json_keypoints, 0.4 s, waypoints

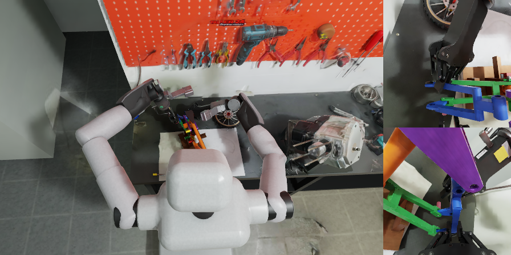R 530 27 97, 7 90 -43, 73 25 63, 9. L 501 93 91, -1 -29 -96, -95 -29 10, 19. Camera -117 42 1152, 47 -3 -88, -5 -100 1
{"right": {"points": [521.5, -80.7, 148.6, 519.5, 23.5, 87.4, 541.1, 30.8, 106.0]}, "left": {"points": [503.3, 127.8, 205.9, 483.2, 87.4, 93.1, 519.8, 98.6, 89.1]}}

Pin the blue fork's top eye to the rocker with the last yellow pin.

{"right": {"points": [521.5, -80.7, 148.6, 523.0, 24.7, 90.3, 537.6, 29.6, 103.0]}, "left": {"points": [432.7, 191.6, 182.6, 411.8, 133.9, 77.6, 450.7, 141.3, 73.3]}}
